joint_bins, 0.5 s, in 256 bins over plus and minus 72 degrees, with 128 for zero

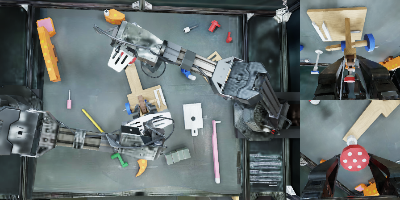R joints -22 43 -46 0 92 -168, 200 48 125, 0 0 -100, -84 54 0, 51. L joints -9 35 -23 27 90 60, 28 -8 114, 49 13 -86, -30 95 -2, 22. Camera 10 10 846, 5 -6 -100, 1 -100 6

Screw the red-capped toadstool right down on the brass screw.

128 126 130 128 127 133 190 128 128 128 128 128 128 0
